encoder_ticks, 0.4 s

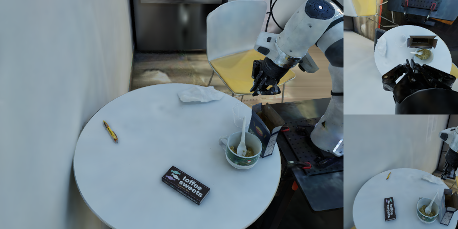R joints 8 -29 8 -133 -15 110 7, 428 53 261, 16 -30 -94, -17 93 -32, 12. Camera 847 787 922, -14 -71 -69, -98 18 1
2135,1720,2140,535,1872,3297,2126,12

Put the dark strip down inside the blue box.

2138,1746,2135,566,1888,3270,2107,12
